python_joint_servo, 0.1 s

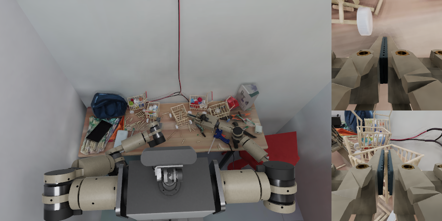R joints 124 -72 42 65 -65 27 -88, 504 -157 134, 52 82 -24, 85 -52 7, 4. L joints -117 -121 154 -58 10 82 -58, 492 44 30, 43 -9 -90, -19 -98 0, 0. Camera -147 7 1267, 52 -1 -85, -4 -100 -2
right.servo_j([2.170, -1.257, 0.736, 1.127, -1.143, 0.465, -1.529])
right.gripper.move(0.004)
left.servo_j([-2.044, -2.110, 2.683, -1.007, 0.173, 1.432, -1.009])
left.gripper.move(0.000)

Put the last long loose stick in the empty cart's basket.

right.gripper.move(0.002)
left.servo_j([-2.025, -2.020, 2.695, -1.152, 0.112, 1.424, -0.857])
